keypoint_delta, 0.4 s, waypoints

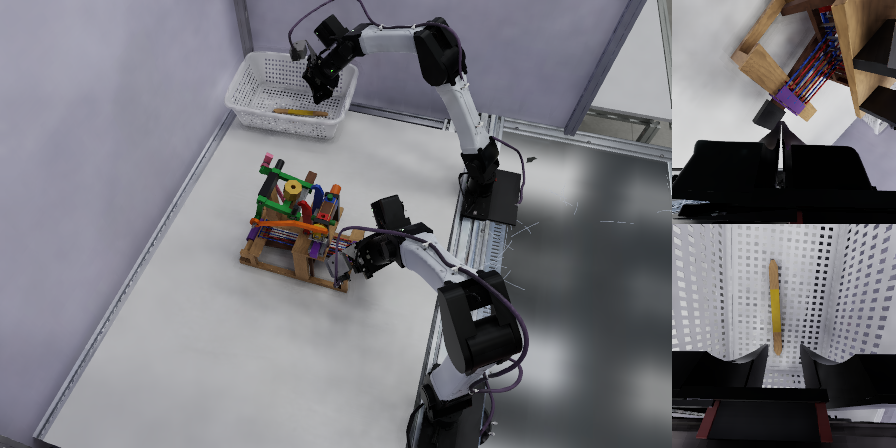R -61 999 1167, -61 78 13, 16 -5 99, 45. L 66 986 608, -47 82 32, -42 -52 74, 0. Camera 1074, -1 82 57, 100 1 0

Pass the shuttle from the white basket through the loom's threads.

R490521501496494491490499483 L500501499500500500500500500
